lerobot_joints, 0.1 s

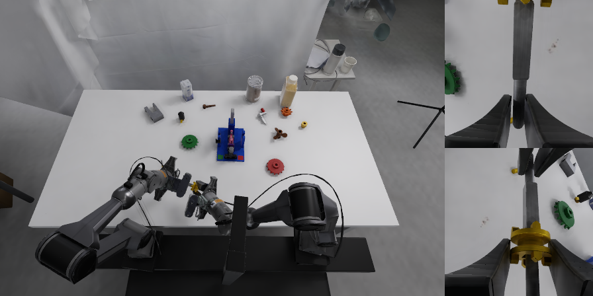R joints 103 112 -50 78 -46 -89, 169 111 87, 72 50 -48, 67 -31 67, 33. L joints -26 58 -26 0 32 89, 204 202 98, 43 -19 -88, -80 37 -47, 10. Camera -173 38 927, 52 -2 -85, -1 -100 2
{"right_j1.pos": 103.4, "right_j2.pos": 112.2, "right_j3.pos": -50.1, "right_j4.pos": 78.1, "right_j5.pos": -45.9, "right_j6.pos": -88.6, "right_grip.pos": 32, "left_j1.pos": -25.7, "left_j2.pos": 58.5, "left_j3.pos": -25.8, "left_j4.pos": -0.4, "left_j5.pos": 32.0, "left_j6.pos": 89.0, "left_grip.pos": 9}

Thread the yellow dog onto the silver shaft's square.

{"right_j1.pos": 102.0, "right_j2.pos": 110.9, "right_j3.pos": -50.0, "right_j4.pos": 78.3, "right_j5.pos": -42.8, "right_j6.pos": -88.4, "right_grip.pos": 22, "left_j1.pos": -25.7, "left_j2.pos": 58.5, "left_j3.pos": -25.8, "left_j4.pos": -0.4, "left_j5.pos": 32.0, "left_j6.pos": 89.0, "left_grip.pos": 0}
